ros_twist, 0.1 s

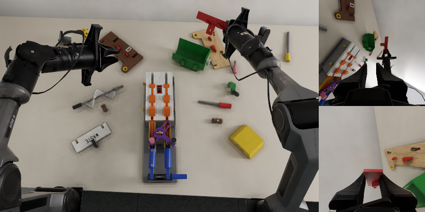R 586 -192 148, 83 15 -53, -56 23 -80, 25. L 373 162 271, 49 -64 -60, 57 -29 77, 18. Camera -3 12 840, 38 3 -93, 5 -100 -1

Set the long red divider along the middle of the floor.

right_twist: {linear: {x: -0.023, y: 0.111, z: 0.052}, angular: {x: -0.58, y: -0.29, z: 0.36}}
right_gripper: {position: 0.012}
left_twist: {linear: {x: 0.063, y: -0.049, z: 0.015}, angular: {x: -0.46, y: 0.42, z: 0.23}}
left_gripper: {position: 0.017}
